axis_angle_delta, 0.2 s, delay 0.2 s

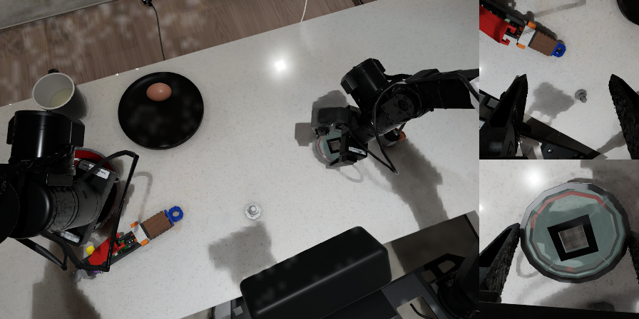R 339 -252 43, 13 22 -97, 83 -56 -1, 88. L 360 199 221, 21 -8 -97, 67 -71 21, 66. Camera 186 51 718, 29 -13 -95, -41 -91 0

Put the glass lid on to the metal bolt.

right position: 0.1 0.0 0.2; rotation: 0.15 -0.99 0.00 0.7; gripper: 4.6
left position: 0.0 0.0 0.0; gripper: 6.6
